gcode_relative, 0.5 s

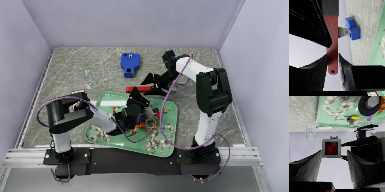R 302 -57 138, -15 66 -73, -98 -18 3, 61. L 287 -10 143, 94 -31 -14, -8 21 -98, 24. Camera -197 -38 878, 53 -2 -85, -1 -100 1

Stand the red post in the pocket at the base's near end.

T1 G91 G1 X0.1 Y0.7 Z-1.2 A0.0 B0.0 C0.0 S56.0
T2 G91 G1 X0.0 Y0.0 Z0.0 A0.0 B0.0 C0.0 S9.1
